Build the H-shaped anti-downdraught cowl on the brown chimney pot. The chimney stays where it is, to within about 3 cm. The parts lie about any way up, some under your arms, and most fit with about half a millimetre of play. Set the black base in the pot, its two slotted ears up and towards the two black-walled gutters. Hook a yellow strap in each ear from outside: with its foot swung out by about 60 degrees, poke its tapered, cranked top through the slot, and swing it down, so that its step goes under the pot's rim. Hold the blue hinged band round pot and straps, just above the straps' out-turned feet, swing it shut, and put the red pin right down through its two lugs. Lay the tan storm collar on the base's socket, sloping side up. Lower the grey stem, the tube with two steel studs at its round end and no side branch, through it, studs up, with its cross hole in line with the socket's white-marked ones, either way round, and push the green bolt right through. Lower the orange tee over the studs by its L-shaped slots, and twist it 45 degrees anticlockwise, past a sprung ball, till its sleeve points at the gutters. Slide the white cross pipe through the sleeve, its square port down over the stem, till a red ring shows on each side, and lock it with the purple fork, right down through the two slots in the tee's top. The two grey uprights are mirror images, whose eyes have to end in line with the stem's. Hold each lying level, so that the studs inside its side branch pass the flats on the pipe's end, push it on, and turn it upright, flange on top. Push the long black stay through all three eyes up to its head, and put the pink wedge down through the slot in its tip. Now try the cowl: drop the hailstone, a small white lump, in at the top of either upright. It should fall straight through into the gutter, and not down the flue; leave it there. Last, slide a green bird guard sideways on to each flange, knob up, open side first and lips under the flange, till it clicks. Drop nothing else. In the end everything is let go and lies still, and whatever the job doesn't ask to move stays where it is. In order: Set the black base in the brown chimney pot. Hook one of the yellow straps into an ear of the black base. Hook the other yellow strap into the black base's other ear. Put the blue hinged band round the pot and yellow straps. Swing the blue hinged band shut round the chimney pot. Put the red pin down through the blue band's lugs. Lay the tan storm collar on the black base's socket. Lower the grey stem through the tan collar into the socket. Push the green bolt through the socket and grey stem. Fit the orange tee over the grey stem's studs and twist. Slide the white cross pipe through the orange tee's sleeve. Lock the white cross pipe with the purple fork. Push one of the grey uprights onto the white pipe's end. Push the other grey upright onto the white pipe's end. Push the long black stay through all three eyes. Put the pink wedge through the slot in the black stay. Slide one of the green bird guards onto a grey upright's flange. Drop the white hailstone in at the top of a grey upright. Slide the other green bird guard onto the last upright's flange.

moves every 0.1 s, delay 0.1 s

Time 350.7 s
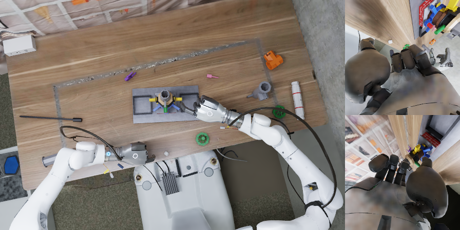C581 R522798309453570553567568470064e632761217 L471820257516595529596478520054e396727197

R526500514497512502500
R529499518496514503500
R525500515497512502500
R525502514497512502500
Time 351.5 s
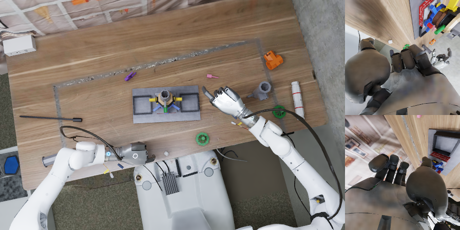C581 R541798322467572561546569443064e636760207 L471820257516595529596478520054e396727197

R523504514496511502500
R522503513496511503500
R527504517495515504500
R522503514496512503500
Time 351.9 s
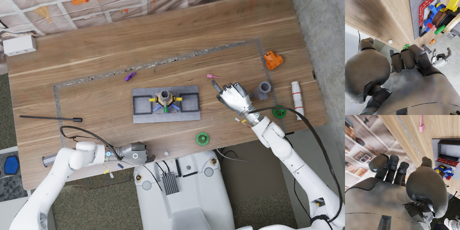C581 R551799328475575561532566432064e636761204 L471820257516595529596478520054e396727197

R521503514495511503500
R526504518494514504500
R521502515496511503500
R520501514496510504500
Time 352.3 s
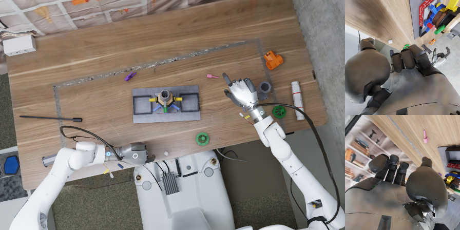C581 R561801334482578560516562423064e634764203 L471820257516595529596478520054e396727197

R527503518494513505500
R522502516495511504500
R522502516495511504500
R526504518493514505500
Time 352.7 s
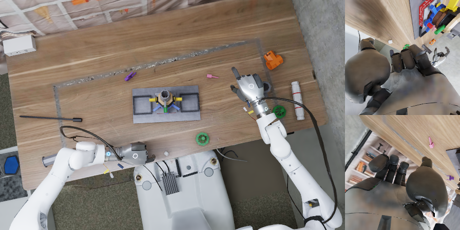C581 R569802340486581556501557418064e632767203 L471820257516595529596478520054e396727197

R521503515495511504500
R519503515495510504500
R525506518492513505500
R520504515494510504500
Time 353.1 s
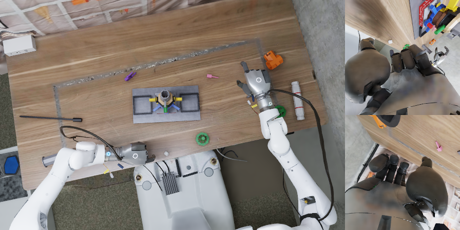C581 R578804345490586551484549414064e629770206 L471820257516595529596478520054e396727197

R519502515495509505500
R525506518493512506500
R521504515495510504500
R519503515494510505500
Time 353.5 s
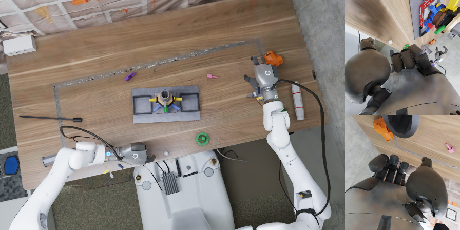C581 R588806351491589545468540414064e626772210 L471820257516595529596478520054e396727197

R524509517492512507500
R520505515494509505500
R519506516494509505500
R523511518492512507500
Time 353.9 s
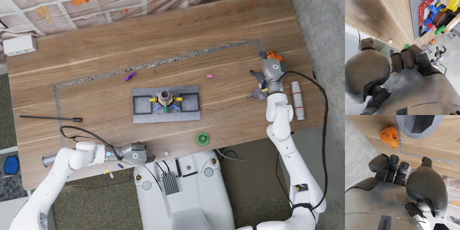C581 R596809357490592538454529416064e622773216 L471820257516595529596478520054e396727197

R519509515494510505500
R518508516494509506500
R523512517492510507500
R521509515494509506500
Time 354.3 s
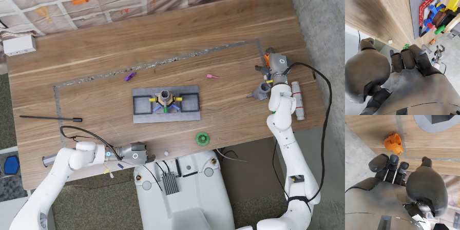C581 R604813362487595530440516422064e618772224 L471820257516595529596478520054e396727197

R520508516494509506500
R522513517492510508500
R519510515494509506500
R517507514495508505500
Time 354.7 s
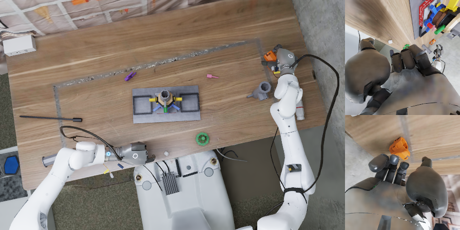C581 R613818368482596523429503429064e614770233 L471820257516595529596478520054e396727197

R514510512494507506500
R514510511495506506500
R511507510496505504500
R508505506497504503500
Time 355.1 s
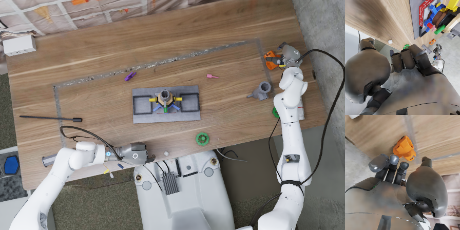C581 R619822372477596518423494436064e610766241 L471820257516595529596478520054e396727197

R505503505498503503500
R504504505498502502500
R505504505498502502500
R504504505498502502500
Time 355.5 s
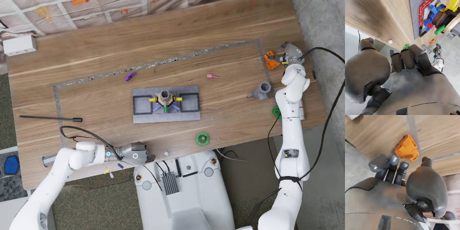C581 R621824374474595516421489440064e607763245 L471820257516595529596478520054e396727197

R505503504498502502500
R504504504498502502500
R503502503
hold
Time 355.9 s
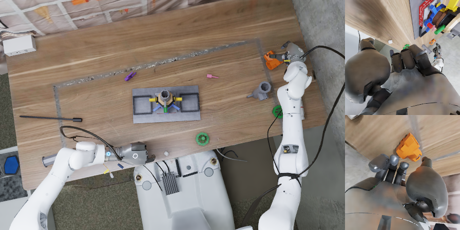C581 R624825375472595515420486442064e605760249 L471820257516595529596478520054e396727197

hold
hold
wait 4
R497510500
R494518500
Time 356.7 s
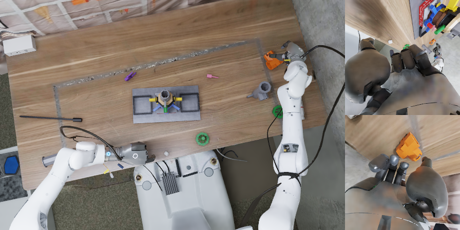C581 R624826376472595515420486442064e605760250 L471820257516595529596478520054e396727197

R494516499
R496513500
R498511501
R497512500
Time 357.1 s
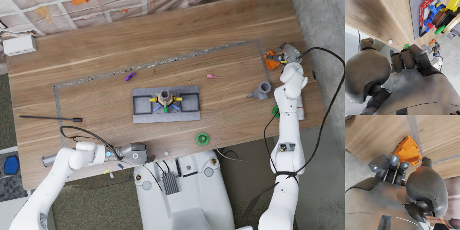C581 R622831376472595515420486442064e602760251 L471820257516595529596478520054e396727197

R498510500
R498508500
R498507500
R498506500
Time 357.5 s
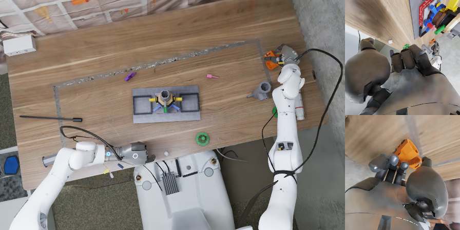C581 R621835376472595515420485442064e600760252 L471820257516595529596478520054e396727197

R499506500499500500495
R499507500499500500495
R499505501
hold
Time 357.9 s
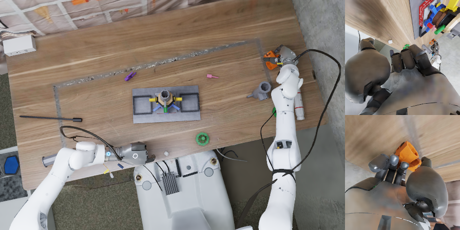C581 R620838376472595514420485442061e599759253 L471820257516595529596478520054e396727197

hold
hold
hold
R501499500500500500460
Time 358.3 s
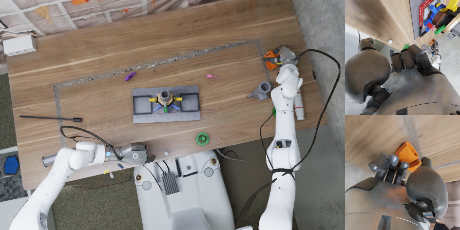C581 R620838376472595514420485442061e598758254 L471820257516595529596478520054e396727197

R501500500500500500460
R500500500500500500460
R501500500500500500460
R501500500500500500460
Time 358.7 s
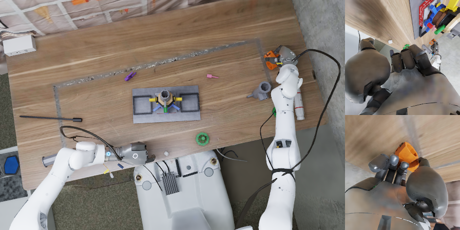C581 R620838376472595514420485442044e598758254 L471820257516595529596478520054e396727197

R500500499
R500500499
hold
R502500500
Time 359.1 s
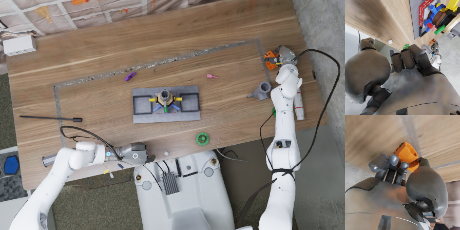C581 R620838376472595514420485442044e598759254 L471820257516595529596478520054e396727197

R502500500
R502500499
hold
R501489499
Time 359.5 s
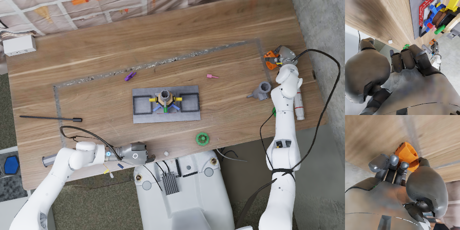C581 R620838376472595514420485442044e599759253 L471820257516595529596478520054e396727197

R502478500
R503472501
R503473501
R503485500
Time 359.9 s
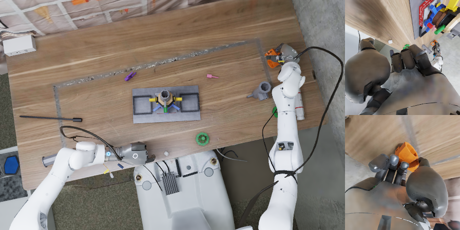C581 R619831376472595513420484442044e601760251 L471820257516595529596478520054e396727197

R503494500
R503500499
R503500499
R503499499
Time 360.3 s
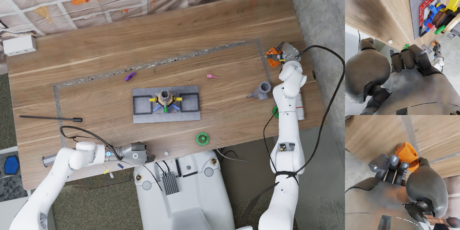C581 R619828376472595514420485442044e602760251 L471820257516595529596478520054e396727197

R502498500
R503499500
R503499500
R502499500
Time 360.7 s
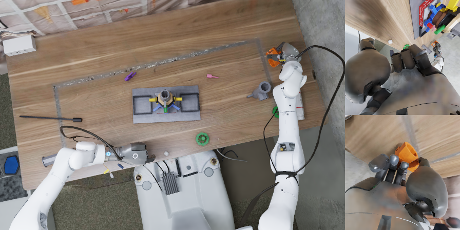C581 R620828376472595513420484442044e602760251 L471820257516595529596478520054e396727197

R502498500
R502498500
R502498500
R503499500
R503499500
R502499500
R502499500
R502499500
R502499500
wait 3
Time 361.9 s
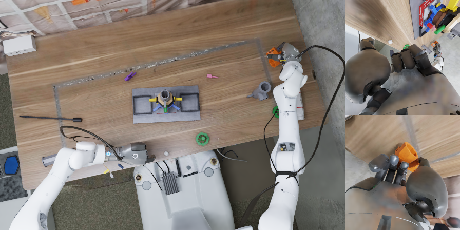C581 R620828376472595514420485442044e603760250 L471820257516595529596478520054e396727197

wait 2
R493489495503499495490
R487479490505498490490
R478474485506495486490
R475475482507494483490
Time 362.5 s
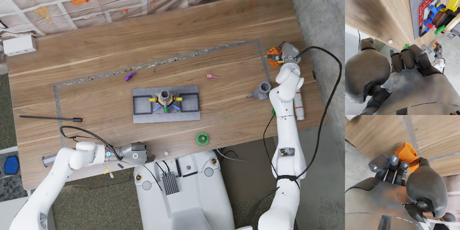C581 R618822374481597518419495441044e605765245 L471820257516595529596478520054e396727197

R472477481507493482490
R471480480507493483490
R472482481507493484490
R473483481508493484490
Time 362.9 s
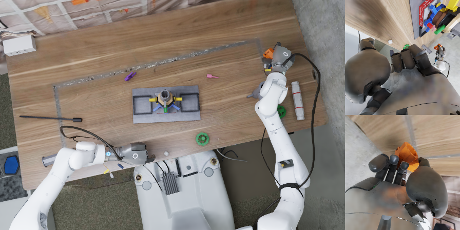C581 R609811367503596528426521436044e610770236 L471820257516595529596478520054e396727197

R473485480508492483490
R473485480507492483490
R473486480507491484490
R474486481507491485490
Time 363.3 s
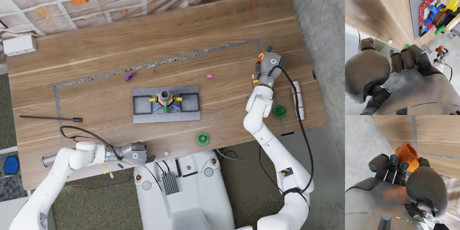C581 R600802361522589540441545433044e614772230 L471820257516595529596478520054e396727197

R475488481508491484490
R475488481508491484490
R475493480507491485490
R476496481507491485490
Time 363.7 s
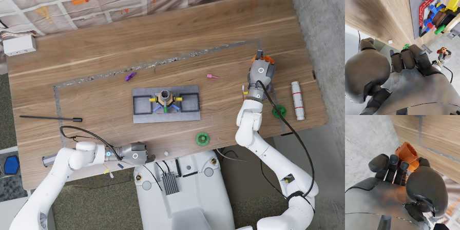C581 R591795354535576554461564434044e617773225 L471820257516595529596478520054e396727197

R476499481507490485490
R476501481507489485490
R477502481507489486490
R477503481507489486490
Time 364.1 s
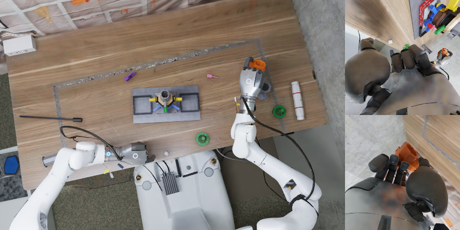C581 R581792347541561568485578439044e620773221 L471820257516595529596478520054e396727197

R477502481507489486490
R478502481507489486490e506502486
R479503481507489486490e506500486
R481504482507489486490
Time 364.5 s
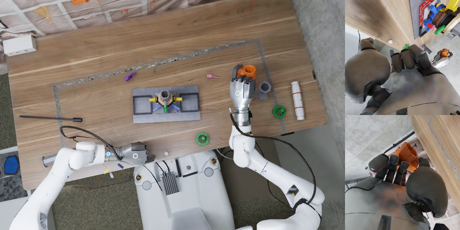C581 R572791340540544580510585448044e623772216 L471820257516595529596478520054e396727197

R480504482507488486490
R479504482507488486490
R479504482506488486490
R480504483506487487490
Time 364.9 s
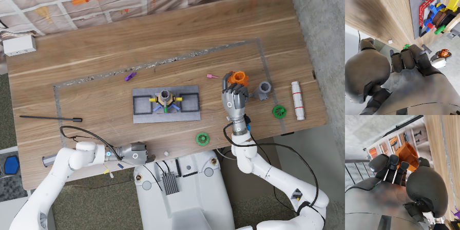C581 R563791333533528590535585461044e626771213 L471820257516595529596478520054e396727197

R480504483507487487490
R480504483507487486490
R479505483506487487490
R480505483505486487490
